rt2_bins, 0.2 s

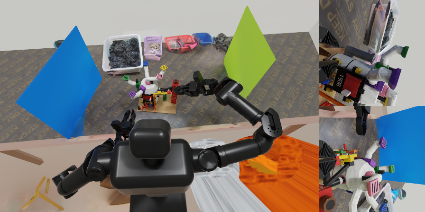R 448 -144 271, 21 86 -46, 97 -24 -1, 0. L 391 151 119, 97 -19 -15, -13 -94 32, 23. Camera -167 -34 1178, 49 0 -87, -3 -100 -1

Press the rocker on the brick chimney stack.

0 132 138 127 115 131 127 255 128 128 128 128 128 128 192
